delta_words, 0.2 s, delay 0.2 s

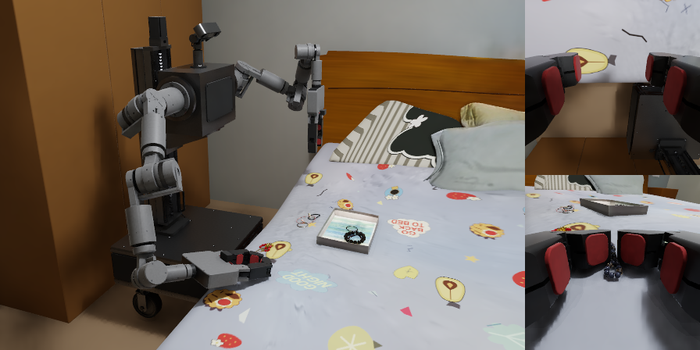R 15 819 1385, 80 22 57, 59 -5 -81, 2. L 257 638 2152, 2 100 -4, -36 -3 -93, 106. Base. Camera 1391, 0 34 94, 100 0 0

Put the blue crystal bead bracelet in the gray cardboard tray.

R up 23 tipaway 0 close 2 L right 0 tipaway 0
